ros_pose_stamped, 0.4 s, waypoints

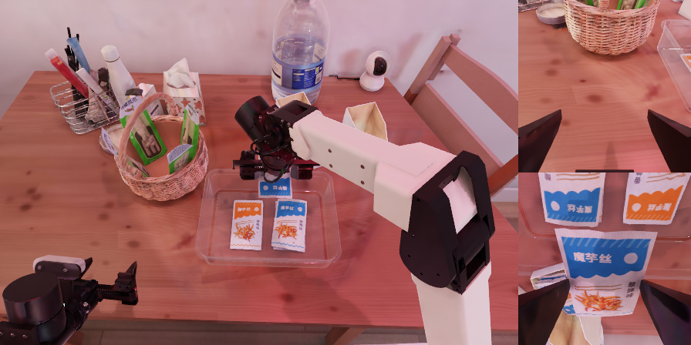R 404 -46 115, 36 -2 -93, 3 100 -1, 69. L 216 271 91, 81 -14 -57, -13 -99 6, 88. Camera -20 0 696, 59 -2 -80, -3 -100 0
right_pose: {position: {x: 0.4039, y: -0.0464, z: 0.1148}, orientation: {x: 0.012, y: 0.983, z: -0.006, w: 0.185}}
right_gripper: {position: 0.0686}
left_pose: {position: {x: 0.2162, y: 0.2710, z: 0.0913}, orientation: {x: 0.884, y: -0.045, z: 0.463, w: 0.057}}
left_gripper: {position: 0.0878}

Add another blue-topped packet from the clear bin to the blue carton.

right_pose: {position: {x: 0.5230, y: -0.1210, z: 0.1374}, orientation: {x: -0.133, y: 0.962, z: 0.036, w: 0.234}}
right_gripper: {position: 0.0504}
left_pose: {position: {x: 0.2162, y: 0.2710, z: 0.0914}, orientation: {x: 0.884, y: -0.045, z: 0.463, w: 0.057}}
